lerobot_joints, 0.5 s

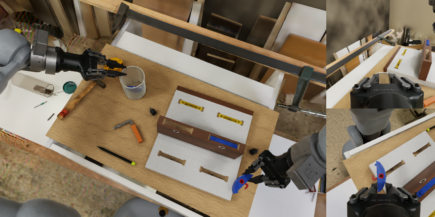R joints -86 -55 62 101 67 32 -84, 327 -162 476, -23 28 -93, 51 85 13, 19. L joints 55 31 -11 -98 -97 6 60, 459 286 529, 45 -79 -42, -87 -49 0, 23. Camera 167 18 1161, 34 15 -93, 42 -91 0
{"right_j1.pos": -86.4, "right_j2.pos": -55.5, "right_j3.pos": 62.2, "right_j4.pos": 101.0, "right_j5.pos": 67.1, "right_j6.pos": 31.9, "right_j7.pos": -84.1, "right_grip.pos": 18, "left_j1.pos": 54.5, "left_j2.pos": 30.7, "left_j3.pos": -10.8, "left_j4.pos": -98.4, "left_j5.pos": -96.5, "left_j6.pos": 6.3, "left_j7.pos": 60.1, "left_grip.pos": 23}

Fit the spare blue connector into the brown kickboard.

{"right_j1.pos": -83.3, "right_j2.pos": -54.5, "right_j3.pos": 60.1, "right_j4.pos": 96.4, "right_j5.pos": 75.5, "right_j6.pos": 25.5, "right_j7.pos": -84.3, "right_grip.pos": 0, "left_j1.pos": 54.5, "left_j2.pos": 30.7, "left_j3.pos": -10.8, "left_j4.pos": -98.4, "left_j5.pos": -96.5, "left_j6.pos": 6.3, "left_j7.pos": 60.1, "left_grip.pos": 24}
